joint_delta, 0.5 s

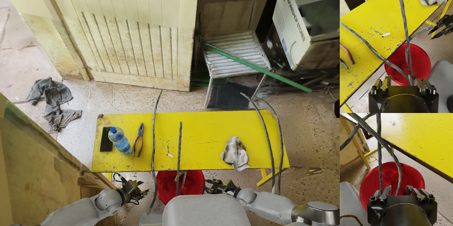R joints -33 30 -61 91 51 7 -2, 335 -150 482, 40 60 -69, 76 -64 -11, 36. L joints 38 -13 42 -128 -55 29 -10, 298 161 633, 36 -40 -84, -76 -65 -2, 44. Camera 40 20 1912, 47 0 -88, -3 -100 -2

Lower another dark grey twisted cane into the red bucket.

R627390583726685149621508 L500500500500500500500501
